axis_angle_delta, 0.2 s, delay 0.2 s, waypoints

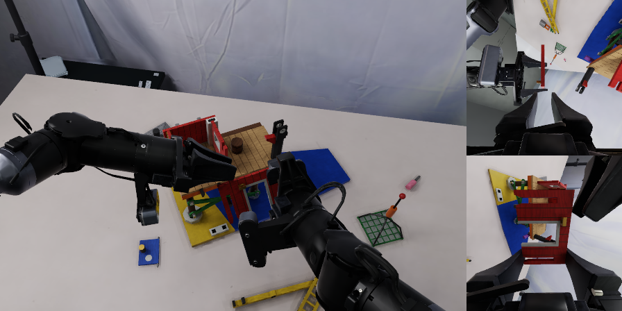R 303 -81 253, 80 32 -50, 40 33 85, 71. L 295 11 290, 19 -93 -32, 81 33 -49, 25. Camera -16 -55 734, 60 10 -79, 16 -99 0

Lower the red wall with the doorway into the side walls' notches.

right position: 0.0 0.0 0.1; rotation: 0.22 0.61 -0.76 0.5; gripper: 3.0
left position: 0.3 -0.8 0.0; rotation: -0.30 -0.10 -0.95 0.5; gripper: 2.4
